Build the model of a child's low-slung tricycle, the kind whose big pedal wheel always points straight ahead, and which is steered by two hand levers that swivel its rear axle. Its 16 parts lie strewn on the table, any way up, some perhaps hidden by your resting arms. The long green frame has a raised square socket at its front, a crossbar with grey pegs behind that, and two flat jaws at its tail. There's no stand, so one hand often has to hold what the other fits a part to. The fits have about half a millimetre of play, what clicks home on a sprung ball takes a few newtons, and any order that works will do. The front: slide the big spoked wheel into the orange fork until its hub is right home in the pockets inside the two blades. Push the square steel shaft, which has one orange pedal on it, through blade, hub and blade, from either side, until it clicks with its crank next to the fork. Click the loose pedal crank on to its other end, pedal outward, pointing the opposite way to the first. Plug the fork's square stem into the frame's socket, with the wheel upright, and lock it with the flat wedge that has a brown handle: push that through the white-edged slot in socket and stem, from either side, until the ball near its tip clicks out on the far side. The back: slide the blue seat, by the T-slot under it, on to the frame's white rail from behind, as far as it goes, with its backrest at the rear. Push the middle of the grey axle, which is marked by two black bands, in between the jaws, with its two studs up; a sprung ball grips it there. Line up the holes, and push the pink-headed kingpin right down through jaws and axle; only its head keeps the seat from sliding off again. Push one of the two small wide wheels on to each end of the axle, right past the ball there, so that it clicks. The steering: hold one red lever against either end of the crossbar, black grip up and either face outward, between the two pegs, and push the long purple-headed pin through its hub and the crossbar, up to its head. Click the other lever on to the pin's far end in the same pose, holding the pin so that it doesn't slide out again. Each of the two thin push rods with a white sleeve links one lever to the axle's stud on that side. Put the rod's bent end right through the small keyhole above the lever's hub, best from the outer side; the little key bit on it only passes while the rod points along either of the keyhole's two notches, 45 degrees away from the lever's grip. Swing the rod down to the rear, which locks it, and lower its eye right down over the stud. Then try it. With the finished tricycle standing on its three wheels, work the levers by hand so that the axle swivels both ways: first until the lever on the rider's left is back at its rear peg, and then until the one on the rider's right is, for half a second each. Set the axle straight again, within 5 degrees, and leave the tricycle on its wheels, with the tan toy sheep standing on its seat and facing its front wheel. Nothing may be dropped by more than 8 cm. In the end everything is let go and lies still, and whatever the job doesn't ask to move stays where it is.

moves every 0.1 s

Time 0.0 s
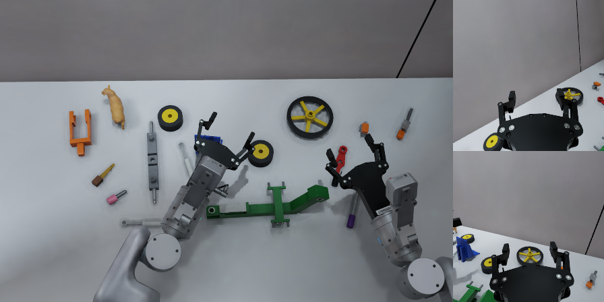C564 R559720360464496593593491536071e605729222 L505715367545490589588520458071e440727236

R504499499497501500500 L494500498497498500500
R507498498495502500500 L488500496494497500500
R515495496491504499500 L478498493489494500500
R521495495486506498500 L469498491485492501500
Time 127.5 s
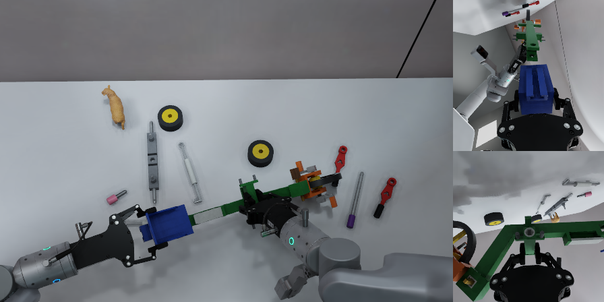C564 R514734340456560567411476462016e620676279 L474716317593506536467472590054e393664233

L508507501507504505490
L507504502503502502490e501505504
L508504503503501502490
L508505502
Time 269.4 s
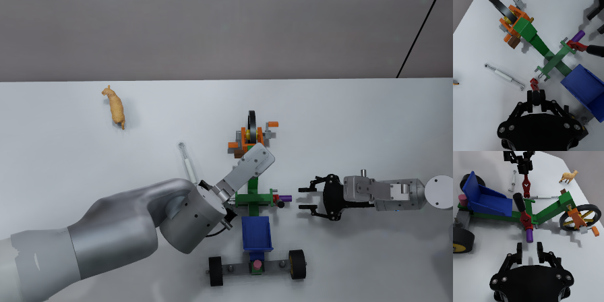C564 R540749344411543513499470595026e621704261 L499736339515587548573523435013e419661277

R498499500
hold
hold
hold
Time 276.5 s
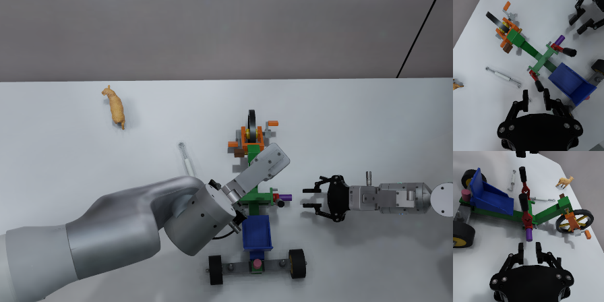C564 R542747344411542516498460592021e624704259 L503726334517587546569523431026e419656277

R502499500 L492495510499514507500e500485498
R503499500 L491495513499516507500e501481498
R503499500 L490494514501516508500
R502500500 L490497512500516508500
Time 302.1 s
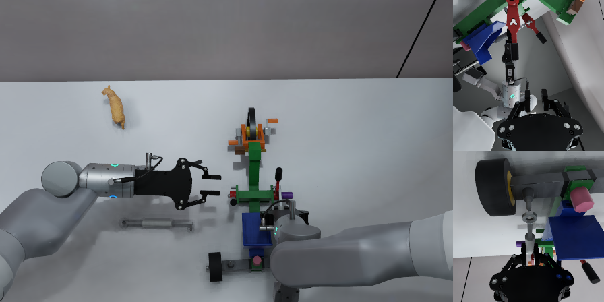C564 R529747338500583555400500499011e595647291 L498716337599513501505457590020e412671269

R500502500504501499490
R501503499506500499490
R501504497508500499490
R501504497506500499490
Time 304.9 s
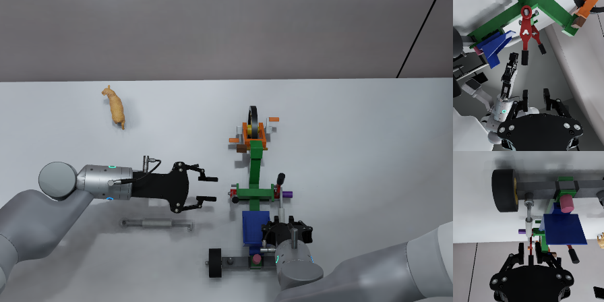C564 R529739330501576565400502500020e591640290 L495721336597525503507462592027e410669267

L484515500495496516500
Re495494499 L484515500495496516500
Re495494499 L484515500496496516500
L483515499496496516500
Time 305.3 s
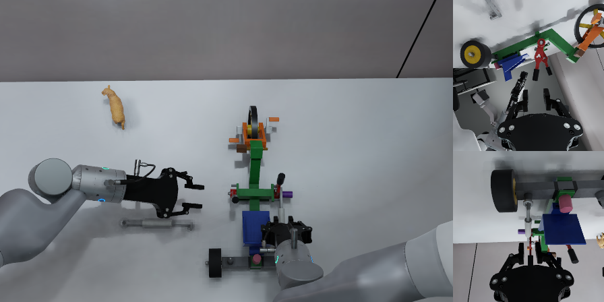C564 R529739330501576565400502499020e591639289 L488729336587548506509472595027e407663264

L484515500495496516500
L484515500495496516500
L485515500496496516500
L485516500496496516500
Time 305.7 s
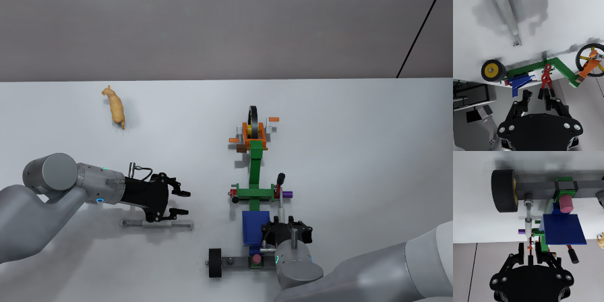C564 R529739329501576565400502500020e591639289 L481737336573569506509482598027e407659264

L484516499495496516500
L486516499495496516500
L487516499495497515500
L489514499496497514500
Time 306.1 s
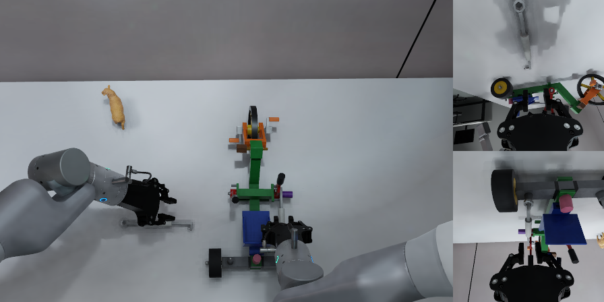C564 R529739330501576565400502500020e590639289 L474744335555584504505492600027e408656266

L492509500497498510500
L495507500498499507500
L493508500498499508500
L494507500498499507500e509489509
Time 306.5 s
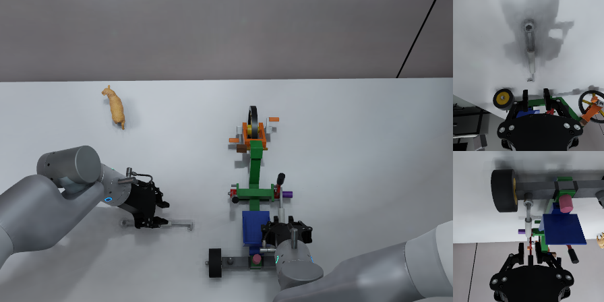C564 R529739329501576565400502500020e590639289 L471748334544590502503496600027e410654268

L496505501498499506500e509489509
L495504502499499506500
L496504501499499505500
L496505500499499505500
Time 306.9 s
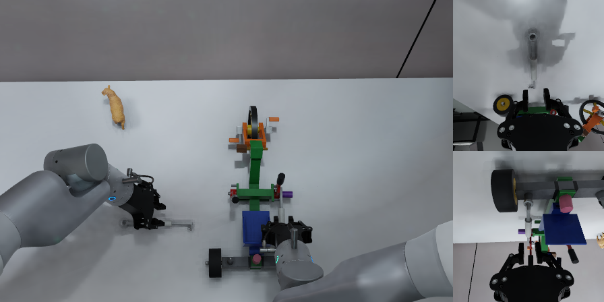C564 R529739329501576565400502500020e590639289 L468750334537593501501499600027e413652271

L497505500499499504500
L499502501
hold
hold
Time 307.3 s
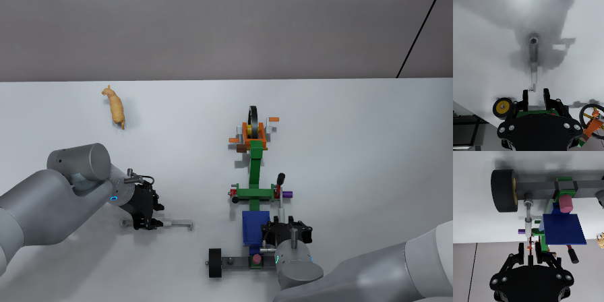C564 R529739329501576565400502500020e590639289 L468751335535594500500499600027e414652272

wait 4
L502508500
L505516500
L508521498498500500500
L508522498
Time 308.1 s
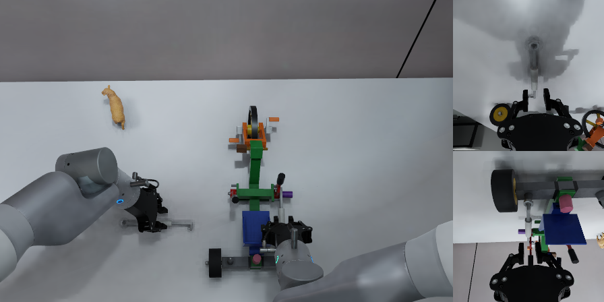C564 R529739329501576565400502500020e590639289 L469757335534594500500500600027e416654274

L507517499
L505512498
L504506500500501500479
L503504500500501500479
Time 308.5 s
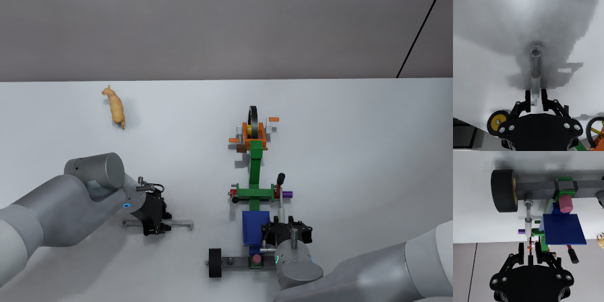C564 R529739329501576565400502500020e590639289 L471761335534594499500501600015e418656276

L502501500500500500483
L501501499500500500490
L501501499500500500490
L501501500500500500490
hold
L501496499
L500492499
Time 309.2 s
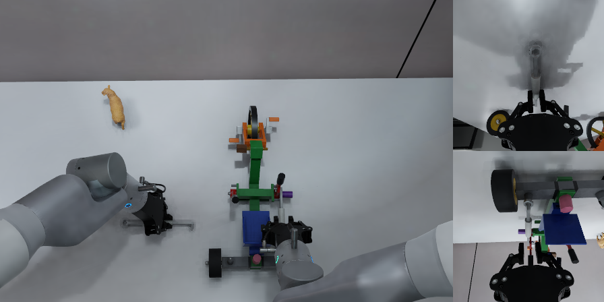C564 R529739329501576565400502500020e590639289 L472761334534594499500501600011e418656276

L500484500
L499479501
L499481502
L500485502
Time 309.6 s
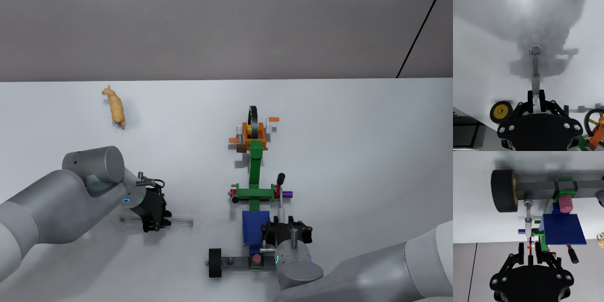C564 R529739329501576565400502500020e590639289 L471754334533594499501501600011e417653274

L500491501
L500496501
L499498501
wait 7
R512500500 L502499500500497500490
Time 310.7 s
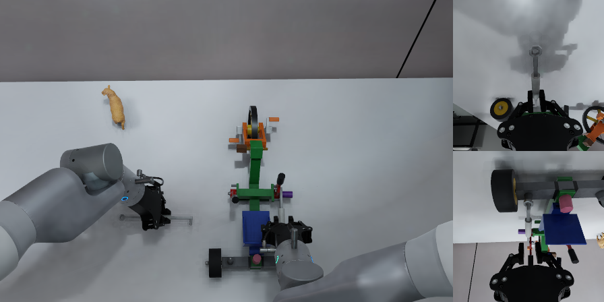C564 R530739329501576565400502499020e592638289 L471753335534594500499501600011e416652274

R525500500 L503499500499494501490
R534500502 L507497499499489502490
R534500501 L510496499498485502490
R521499501 L512495497498485502490
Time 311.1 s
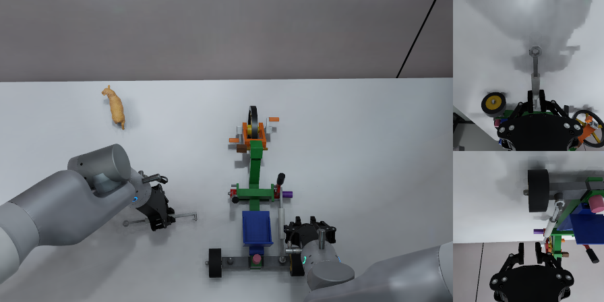C564 R541739329501576565400502499020e600637286 L474751335531595503481503598011e416652274

R508499501e513507498 L511495499498484503490
Re509509500 L512495498498483503490
R502501499 L512496498498484503490
L513497496497484503490
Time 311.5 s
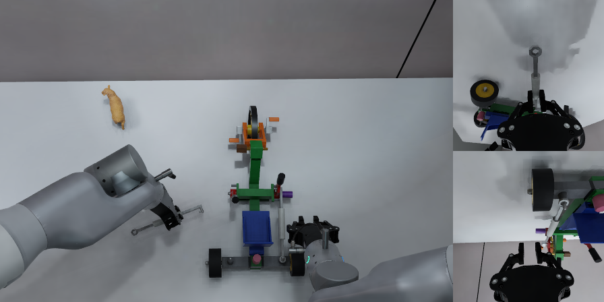C564 R541739329500576565400502499020e602638286 L477749335525597508455504589011e416653274

R502500501 L513496497497484503490
R502501501 L514496496498484502490
L513497497498484502490
L513498496497484503490e510499508
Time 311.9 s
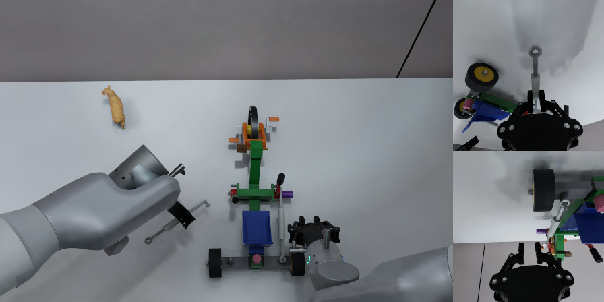C564 R541739329501576565400501499020e603638286 L481747334519598510436505577011e417656275

Re505506500 L513498497497484503490e514490510
Re505506500 L511495499498484504490
L510495500498484504490
L510495499498484503490
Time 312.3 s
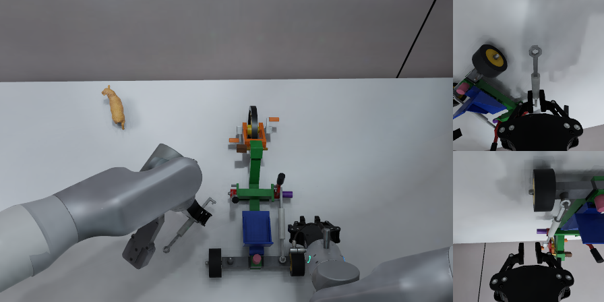C564 R542739330501576565400502500020e604640286 L487746333513599510416505554011e423652279

L510495499499484504490e519481509
L509496500499484504490e521480509
L510495500498484504490
L509495500498484505490
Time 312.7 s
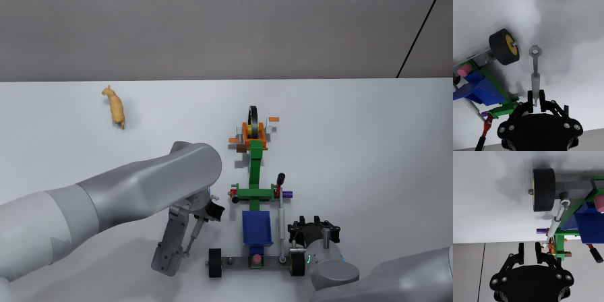C564 R541739330501576565400502499020e604640286 L491744332506599509405503530011e430646283

L510495500498484504490
L510495499498484504490
L509496499498484504490
L510497499499489503490
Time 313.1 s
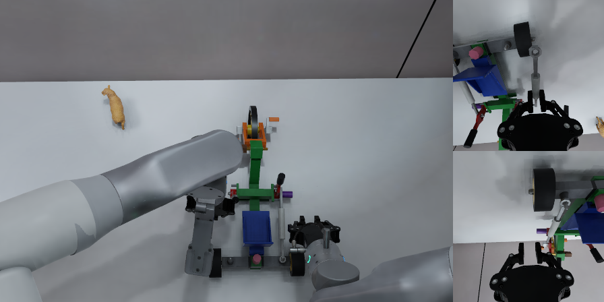C564 R542739330501576565400502499020e604640286 L495742332499600506400499507011e437643285

L509499500500494502490
L508500499500496501490
L507500499499496501490
L507500499
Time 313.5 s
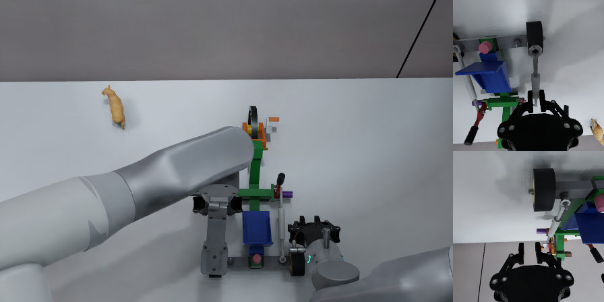C564 R542739330501576565400502499020e604640286 L497741332498600505400498500011e441642287

L508501500e512493502
L506501499e511492501
hold
hold
